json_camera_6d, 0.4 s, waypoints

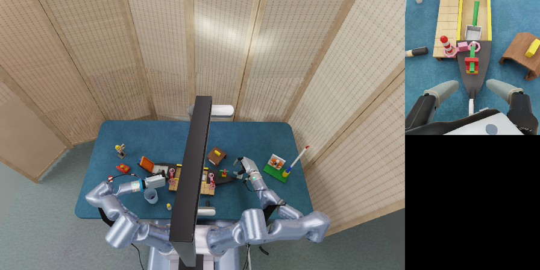R 181 189 1262, -67 37 65, 10 -82 57, 36, tips 3 70 132, 5 129 139, -7 87 84, -25 86 81, -44 91 80. L -244 231 1346, 12 -40 91, 99 12 -8, 17, tips -1 73 135, 1 115 142, 11 83 87, 29 83 82, 48 89 80. Camera 1333, 2 -55 -83
{"right": {"position": [0.181, 0.189, 1.262], "rotation": [-0.738, -0.446, -0.506, 0.102, -0.815, 0.570], "gripper": 0.036, "thumb": [0.003, 0.070, 0.132], "index": [0.005, 0.129, 0.139], "middle": [-0.007, 0.087, 0.084], "ring": [-0.025, 0.086, 0.081], "little": [-0.044, 0.091, 0.080]}, "left": {"position": [-0.244, 0.231, 1.346], "rotation": [0.074, -0.909, -0.411, 0.990, 0.117, -0.081], "gripper": 0.017, "thumb": [-0.001, 0.073, 0.135], "index": [0.001, 0.115, 0.142], "middle": [0.011, 0.083, 0.087], "ring": [0.029, 0.083, 0.082], "little": [0.048, 0.089, 0.080]}}

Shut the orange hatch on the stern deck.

{"right": {"position": [0.181, 0.189, 1.262], "rotation": [-0.738, -0.446, -0.506, 0.103, -0.816, 0.570], "gripper": 0.040, "thumb": [0.003, 0.070, 0.132], "index": [0.005, 0.128, 0.139], "middle": [-0.007, 0.087, 0.084], "ring": [-0.025, 0.086, 0.081], "little": [-0.044, 0.091, 0.080]}, "left": {"position": [-0.244, 0.231, 1.347], "rotation": [0.077, -0.911, -0.406, 0.990, 0.119, -0.079], "gripper": 0.031, "thumb": [-0.001, 0.070, 0.135], "index": [0.001, 0.118, 0.143], "middle": [0.011, 0.083, 0.087], "ring": [0.029, 0.083, 0.082], "little": [0.048, 0.089, 0.080]}}
